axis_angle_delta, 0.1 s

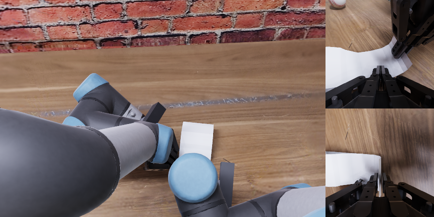R 483 -51 34, 40 -11 -91, -88 23 -42, 8. L 546 -34 23, -43 -67 -61, -84 54 -1, 1. Camera 93 60 799, 63 -8 -77, -12 -99 0

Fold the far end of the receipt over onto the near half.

right position: 0.0 0.0 0.0; rotation: 0.23 -0.93 0.29 0.1; gripper: 0.0
left position: 0.1 0.3 0.2; rotation: 0.96 -0.21 -0.21 0.2; gripper: 0.0
